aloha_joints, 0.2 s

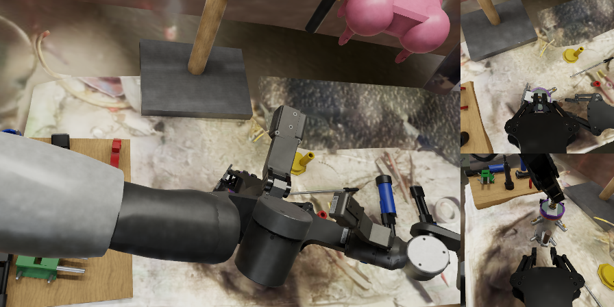R joints 68 79 -108 -125 50 1 3, 334 -99 76, 45 74 -50, 88 -45 13, 29. L joints -97 23 106 -123 -136 0 70, 388 -33 146, 59 -24 -77, -37 -93 1, 8. Camera 154 193 707, 43 -30 -85, -11 -95 28
[-1.696, 0.402, 1.842, -2.139, -2.379, 0.008, 1.213, 0.11, 1.182, 1.379, -1.887, -2.190, 0.870, 0.020, 0.047, 0.39]

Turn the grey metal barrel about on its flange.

[-1.717, 0.456, 1.863, -2.151, -2.344, 0.100, 1.107, 0.00, 1.232, 1.389, -1.876, -2.103, 0.674, -0.048, 0.233, 0.41]
